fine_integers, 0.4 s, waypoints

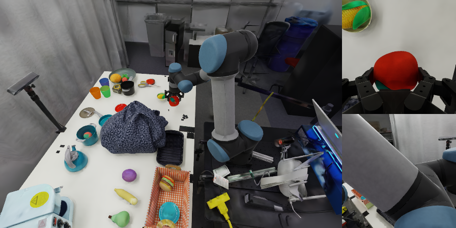R 404 -377 94, 2 -10 -99, -99 -15 0, 69. Camera 316 527 910, 8 -68 -73, -99 -12 0
40362,-37741,9442,23286,-20046,1190,6945

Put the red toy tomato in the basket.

36053,-19498,17809,26080,-16452,1351,2927
